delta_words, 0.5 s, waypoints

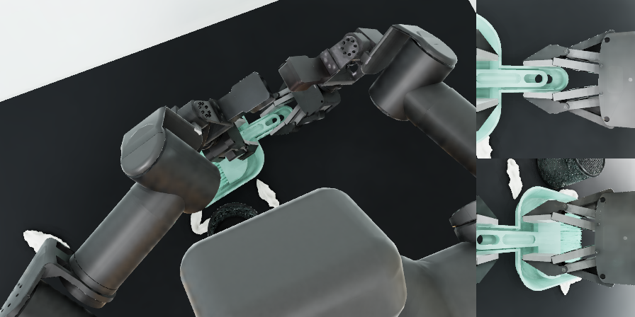R 64 1059 370, -63 71 -32, -46 0 89, 30. L 8 1052 341, 44 87 23, 46 0 -89, 41. Camera 1128, 0 96 27, 100 0 0

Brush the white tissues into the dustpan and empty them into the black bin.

R tipaway 0 close 30 L left 8 down 7 near 2 tipnear 1 tipleft 3 close 1
